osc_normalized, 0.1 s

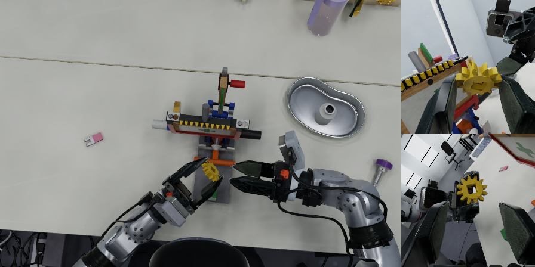R 227 -56 162, 14 99 -9, 63 -15 -76, 53. L 233 -9 154, 59 -73 33, -63 -68 -37, 40. Camera 68 2 925, 29 1 -96, 5 -100 0

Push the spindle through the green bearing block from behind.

[-0.005, -0.056, 0.003, 0.001, -0.028, -0.026, -0.32, 0.000, 0.000, 0.000, 0.000, 0.000, 0.000, 1.00]
